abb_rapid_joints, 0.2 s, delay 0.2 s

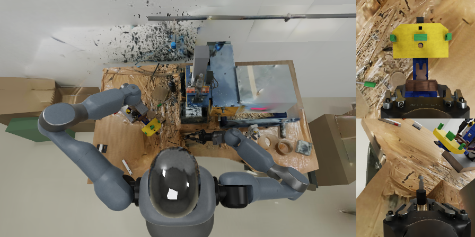R joints -53 29 -13 108 0 15 -34, 336 -72 38, 18 81 -56, 87 13 48, 19. L joints -61 -50 112 -102 -18 0 57, 444 219 125, 1 1 -100, -68 73 0, 63. Camera -16 -15 1283, 36 1 -93, -1 -100 -1
T_ROB_R: MoveAbsJ [-52.6,28.8,-12.5,108.3,0.3,14.8,-34.4], vmax, fine, tool0;
T_ROB_R: g_MoveTo 19.1;
T_ROB_L: MoveAbsJ [-61.3,-50.2,111.9,-101.8,-18.2,0.1,56.8], vmax, fine, tool0;
T_ROB_L: g_MoveTo 62.9;

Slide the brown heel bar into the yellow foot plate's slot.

T_ROB_R: MoveAbsJ [-53.8,32.3,-13.0,106.4,3.6,14.0,-32.8], vmax, fine, tool0;
T_ROB_R: g_MoveTo 3.2;
T_ROB_L: g_MoveTo 46.6;
